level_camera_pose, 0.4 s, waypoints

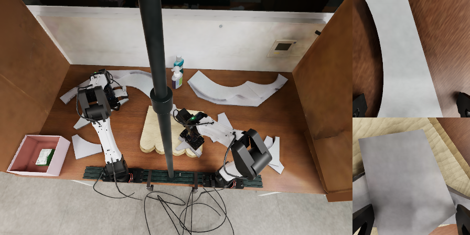R 76 850 321, 0 100 1, 69 0 -72, 72. L -391 903 597, 0 100 -1, 43 -1 -90, 84. Camera 916, 0 87 48, 100 1 0
R519712330500600501569500428072 L402726399500600499543499410084

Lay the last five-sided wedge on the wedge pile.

R519712330500600500569501428095 L403726400500600500542500409042
